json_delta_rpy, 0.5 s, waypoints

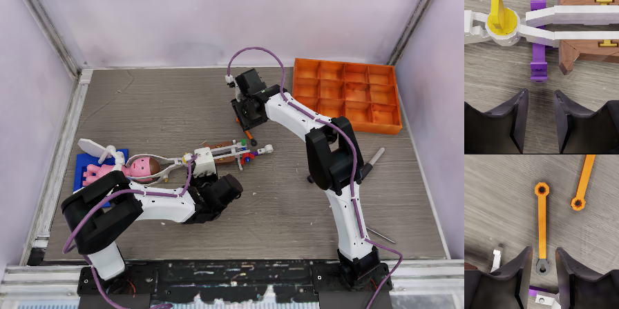R 462 -50 49, 45 23 -86, 46 -89 1, 27. L 279 86 33, 85 18 -49, 21 -98 1, 28. Camera -162 -9 962, 49 1 -87, -1 -100 -2

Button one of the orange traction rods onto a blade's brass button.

{"right": {"position": {"x": 11.4, "y": 6.9, "z": -29.7}, "rotation": {"roll": -0.2, "pitch": 0.3, "yaw": 0.0}, "grip": 0.31}, "left": {"position": {"x": 19.7, "y": 4.9, "z": -12.2}, "rotation": {"roll": 0.5, "pitch": 0.9, "yaw": -0.2}, "grip": 0.31}}
